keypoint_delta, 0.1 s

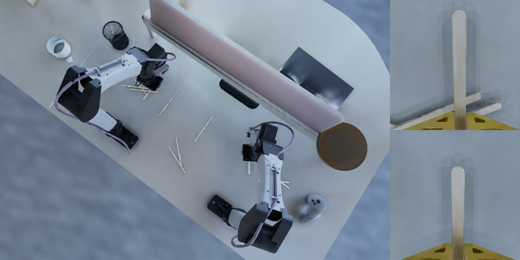R 235 925 5, 0 100 -2, 100 0 -6, 5. L -196 927 312, -2 100 -3, 83 0 -56, 5. Camera 964, -1 99 12, 100 1 0

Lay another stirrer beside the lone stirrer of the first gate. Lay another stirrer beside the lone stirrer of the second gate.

R466481525509501512499500506 L524483480502500512510500507
